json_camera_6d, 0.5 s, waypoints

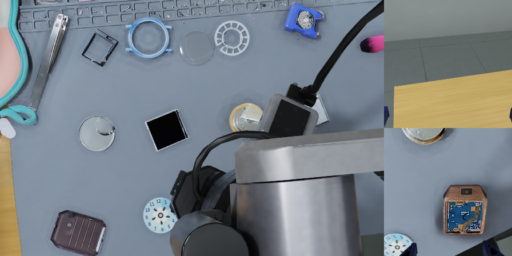R 35 84 658, -7 1 100, 91 41 6, 56. L -255 -224 474, 11 -94 31, 99 12 4, 103. Camera 703, 8 -1 -100
{"right": {"position": [0.035, 0.084, 0.658], "rotation": [0.411, -0.911, 0.038, 0.909, 0.413, 0.063], "gripper": 0.056}, "left": {"position": [-0.255, -0.224, 0.474], "rotation": [0.073, -0.303, -0.950, 0.992, 0.125, 0.036], "gripper": 0.103}}

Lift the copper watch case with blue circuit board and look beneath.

{"right": {"position": [0.052, 0.083, 0.658], "rotation": [0.439, -0.897, 0.038, 0.895, 0.441, 0.061], "gripper": 0.056}, "left": {"position": [-0.255, -0.224, 0.474], "rotation": [0.073, -0.303, -0.950, 0.992, 0.125, 0.036], "gripper": 0.103}}
